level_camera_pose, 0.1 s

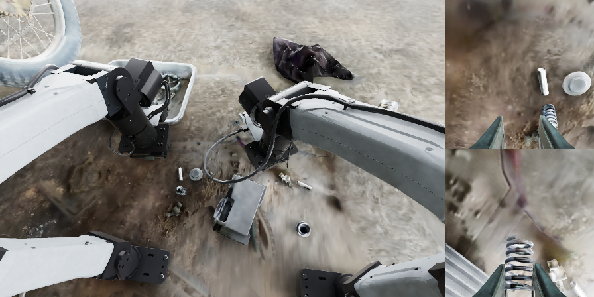R 83 488 207, -2 100 7, 91 -1 42, 21. L -188 453 216, 0 100 0, 100 0 1, 28. Camera 562, -5 89 45, 100 5 0
R521622302498600507591499542021 L453613304500600500600500501028

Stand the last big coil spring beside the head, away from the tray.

R525621298503600493591500542010
